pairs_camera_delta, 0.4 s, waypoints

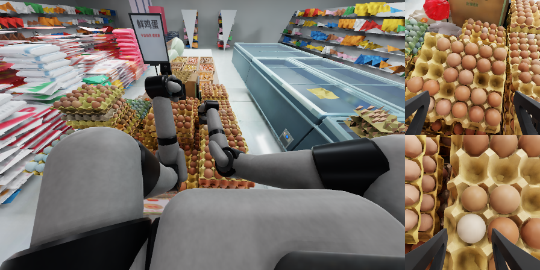R 26 -88 761, -4 17 98, 100 -1 4, 46. L -152 -203 561, -14 -26 95, 99 -11 12, 89. Base. Camera 738, 1 -70 -72

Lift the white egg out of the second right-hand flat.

R: position x=-4 y=+7 z=+8 rotation rx=+0.3 ry=-0.3 rz=-0.1 grip=+1 | L: position x=+0 y=+0 z=+0 rotation rx=+0.1 ry=+0.0 rz=+0.0 grip=-1
